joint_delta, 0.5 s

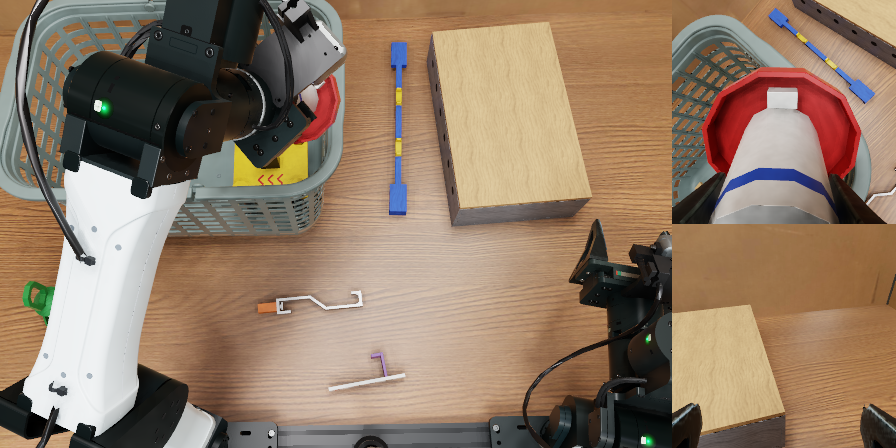R joints -12 12 14 -12 0 0, 238 -302 226, 96 -21 -18, -22 -98 0, 76. L joints -23 97 129 -87 0 31, 338 104 393, 53 -24 -81, -72 -64 -28, 47. Camera 21 35 895, 34 3 -94, -2 -100 -4

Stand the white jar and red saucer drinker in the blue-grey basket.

R500500500500500500501 L687567557468461335455
